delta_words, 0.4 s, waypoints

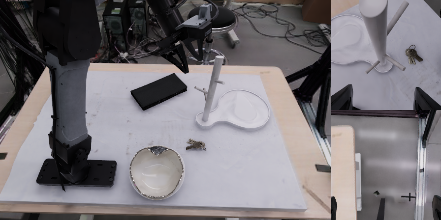R 624 245 479, 2 88 47, 100 1 -5, 98. L 73 350 451, 51 76 -41, -63 0 -78, 64. Camera 563, 1 77 63, 100 -1 0

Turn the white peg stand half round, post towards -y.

R right 0 L right 56 up 1 near 36 tipnear 1 cw 10 tipright 2 open 1
